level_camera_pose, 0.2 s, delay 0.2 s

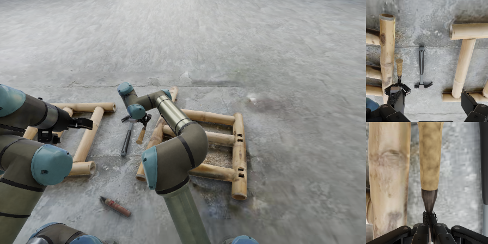R -252 831 732, 12 99 12, -99 10 12, 4. L -407 514 437, -1 87 49, -100 -1 -2, 88. Camera 935, -1 75 67, 100 1 0
R437708433512599512401510512004 L398629359499587549400499498088

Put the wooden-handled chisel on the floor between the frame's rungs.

R437705433512599512401510512000
